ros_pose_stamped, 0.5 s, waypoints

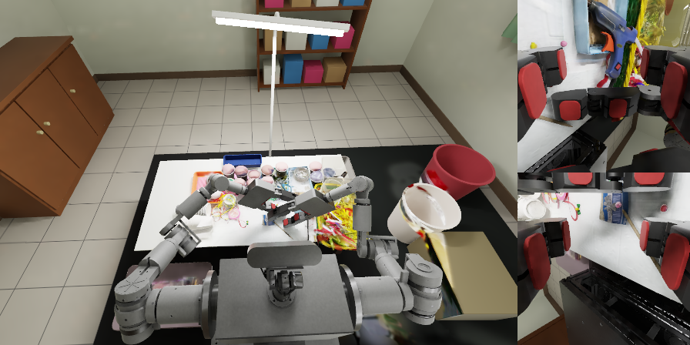R 429 -57 71, 1 72 -70, 1 -70 -72, 106. L 502 -134 79, 0 -82 -57, -1 -57 82, 106. Camera -127 54 1184, 62 -2 -79, -4 -100 -1
right_pose: {position: {x: 0.4289, y: -0.0574, z: 0.0705}, orientation: {x: -0.922, y: -0.001, z: -0.007, w: 0.388}}
right_gripper: {position: 0.1058}
left_pose: {position: {x: 0.5024, y: -0.1336, z: 0.0792}, orientation: {x: 0.885, y: -0.006, z: 0.002, w: 0.465}}
left_gripper: {position: 0.1060}

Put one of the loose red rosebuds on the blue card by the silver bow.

right_pose: {position: {x: 0.4286, y: -0.0571, z: 0.0663}, orientation: {x: -0.922, y: -0.004, z: -0.008, w: 0.387}}
right_gripper: {position: 0.1056}
left_pose: {position: {x: 0.5001, y: -0.1335, z: 0.0751}, orientation: {x: 0.885, y: -0.006, z: 0.003, w: 0.466}}
